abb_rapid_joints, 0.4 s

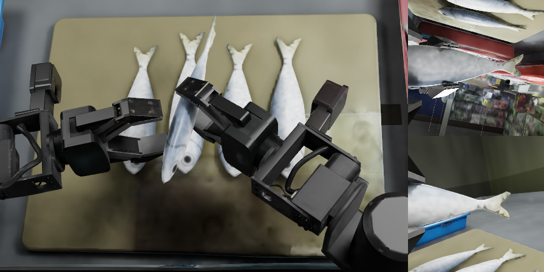R joints -39 -39 81 -120 -144 -25 0, 406 91 968, 59 80 -14, -24 0 -97, 55. L joints -16 63 -37 -98 147 52 -7, 366 124 983, 22 -97 -7, 22 -2 97, 72. Camera 153 -2 1624, 30 11 -95, 3 -99 -10
T_ROB_R: MoveAbsJ [-39.5,-39.2,80.9,-120.4,-144.1,-25.5,0.0], vmax, fine, tool0;
T_ROB_R: g_MoveTo 54.6;
T_ROB_L: MoveAbsJ [-16.5,63.2,-36.7,-98.1,147.4,52.1,-6.6], vmax, fine, tool0;
T_ROB_L: g_MoveTo 72.3;

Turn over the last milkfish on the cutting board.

T_ROB_R: MoveAbsJ [-42.3,-42.9,81.8,-122.7,-142.7,-25.1,-6.4], vmax, fine, tool0;
T_ROB_R: g_MoveTo 49.1;
T_ROB_L: MoveAbsJ [-15.4,66.2,-35.5,-96.7,146.8,54.8,-9.7], vmax, fine, tool0;
T_ROB_L: g_MoveTo 72.9;
